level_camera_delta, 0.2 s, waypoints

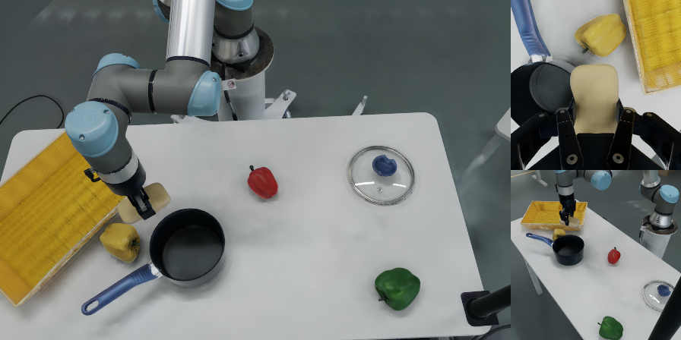R -274 834 368, 0 100 0, -53 0 85, 53. Camera 996, -3 88 47, 100 4 0

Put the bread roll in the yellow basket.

R426499512500500500461
